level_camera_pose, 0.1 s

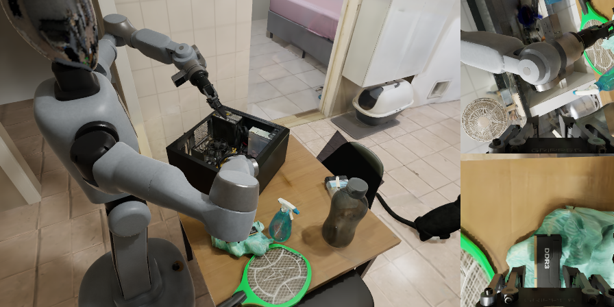R 19 916 583, -3 99 -15, -43 12 90, 44. L -22 549 822, 50 35 -79, 11 88 46, 25. Camera 973, 0 66 75, 100 0 0
R505729396497599485457512590044 L495637455550535421511588546025

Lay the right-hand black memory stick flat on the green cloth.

R505728396497599485457512590045 L495637455550535421511588546026
